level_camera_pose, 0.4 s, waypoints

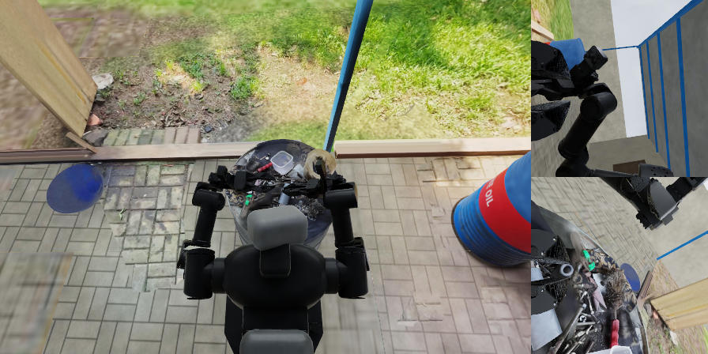R 68 1195 580, -88 44 18, 38 43 82, 15. L 10 1062 549, 97 -18 -14, -12 14 -98, 26. Camera 1316, -2 88 48, 100 2 0
R517799395412544518538543582015 L502766387597482486488514402026

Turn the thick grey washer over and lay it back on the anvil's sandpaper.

R515788391404510527526569567010
